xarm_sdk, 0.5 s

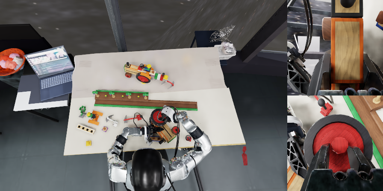R 294 -95 115, 23 66 -72, 89 -44 -12, 28. L 213 -100 66, 2 -99 -11, -12 11 -99, 31. Camera 77 4 1031, 37 1 -93, -3 -100 -2
right.set_servo_cartesian([294.5, -95.5, 114.5, -170.5, -43.3, 57.0])
right.set_gripper_position(283)
left.set_servo_cartesian([213.5, -99.7, 66.5, -96.3, -6.9, -177.9])
left.set_gripper_position(318)

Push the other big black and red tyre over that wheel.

right.set_servo_cartesian([290.5, -107.8, 125.2, -169.4, -42.5, 56.4])
right.set_gripper_position(347)
left.set_servo_cartesian([211.8, -100.1, 86.4, -96.0, -6.5, -178.1])
left.set_gripper_position(179)
